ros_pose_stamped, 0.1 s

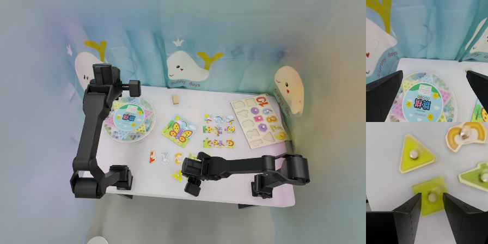R 50 -4 26, 11 31 -94, 94 -33 0, 29. L 351 316 299, 78 3 -62, 2 -100 -1, 86. Camera -149 42 953, 46 1 -89, 5 -100 1
right_pose: {position: {x: 0.0499, y: -0.0037, z: 0.0257}, orientation: {x: -0.805, y: -0.569, z: -0.137, w: 0.098}}
right_gripper: {position: 0.0287}
left_pose: {position: {x: 0.3507, y: 0.3156, z: 0.2993}, orientation: {x: -0.900, y: -0.008, z: -0.436, w: 0.010}}
left_gripper: {position: 0.0860}

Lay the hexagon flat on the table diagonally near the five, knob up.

right_pose: {position: {x: 0.0501, y: -0.0033, z: 0.0407}, orientation: {x: -0.804, y: -0.570, z: -0.137, w: 0.099}}
right_gripper: {position: 0.0284}
left_pose: {position: {x: 0.3507, y: 0.3157, z: 0.2995}, orientation: {x: -0.900, y: -0.008, z: -0.436, w: 0.010}}
